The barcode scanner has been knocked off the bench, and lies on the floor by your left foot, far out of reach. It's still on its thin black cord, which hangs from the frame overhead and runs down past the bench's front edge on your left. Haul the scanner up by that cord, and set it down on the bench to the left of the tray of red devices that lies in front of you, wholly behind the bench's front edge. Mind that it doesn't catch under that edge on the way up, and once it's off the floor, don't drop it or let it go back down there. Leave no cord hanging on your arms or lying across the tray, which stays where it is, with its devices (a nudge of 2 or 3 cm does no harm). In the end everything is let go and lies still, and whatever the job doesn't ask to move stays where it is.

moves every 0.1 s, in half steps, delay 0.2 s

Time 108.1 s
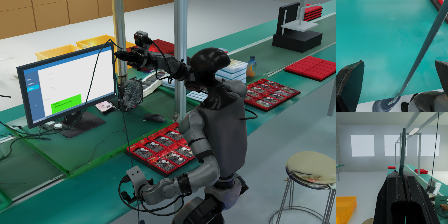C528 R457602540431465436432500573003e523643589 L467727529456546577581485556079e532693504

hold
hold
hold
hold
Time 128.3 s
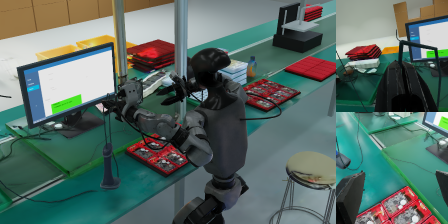C528 R490671600407531479477499597079e563670640 L446637529418490557555519582003e524664494

R511498517499504504500 L477500509499498501499
R510496518500506506500 L476500507
R510498518500506506500 L476496507500498503499
R506496511501504504500 L483492494501496504499
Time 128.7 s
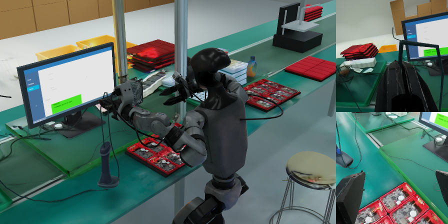C528 R493672603407530481480500598079e568671640 L443639534420492559557519580003e519664494

R506496514501504504500 L483498489501494501499
R507496516499504504500 L482508484500492500499
R511500520499506504500 L477514486500492500499
R510498518500506506500 L476514487500492500499
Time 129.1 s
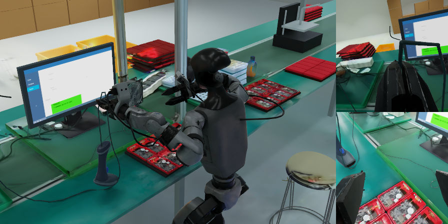C528 R495673605406530483482500598079e572672640 L440641537420495560558519579003e516663495

R510498518500506506500 L477514489499492501499
R511498520501506504500e531496494 L476514487497492500499
R511498520501506504500e533494493 L476514487497492500499
R511498520500506506500 L475512483500490500499
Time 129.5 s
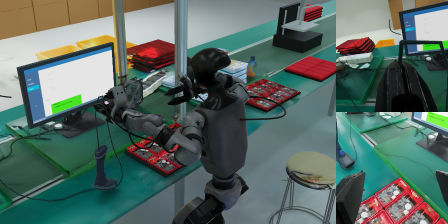C528 R498674607405529486485500599079e577672639 L437646538420499559558519579003e515664495

R510498518500506506500 L475512477501488501499
R511498520500506506500 L474514475501488501499
R511498520500506506500 L474514475500490500499
R511498520501506504500 L472516475500490500499
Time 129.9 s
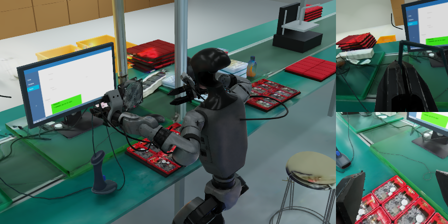C528 R501675610405528488488501599079e583671638 L434650537418501557557519580003e513664495

R510496521503506506500 L472516475500490500499
R511498523503506506500 L473516476499490501499
R506498517501506504500 L480506477500490503499
R507496516501506504500 L479504476501490504499
